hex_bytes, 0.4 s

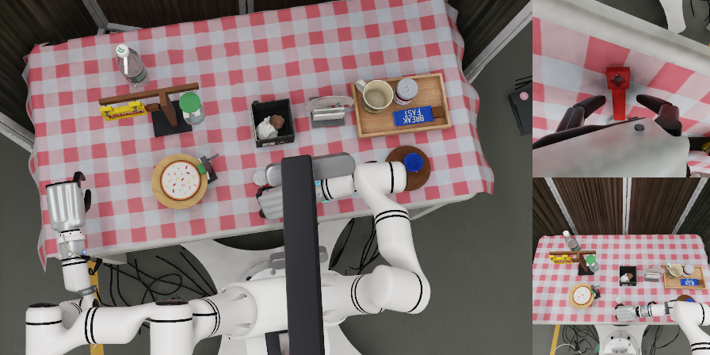R 19 1796 241, -16 94 29, -88 0 -48, 38, tips 2 70 130, 4 130 137, -8 89 82, -26 88 79, -46 93 78. L -441 1598 254, 17 81 55, -21 -52 83, 23, tips -3 72 131, -1 119 138, 9 85 83, 27 86 78, 45 93 75. Camera 1814, 0 99 17, 100 0 0

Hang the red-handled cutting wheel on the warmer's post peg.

8237F985A7FE7FB7F8A7F800800800800800800800800800800800800800800800800800800800800800B5F800800800800800800800800800800800800800800800
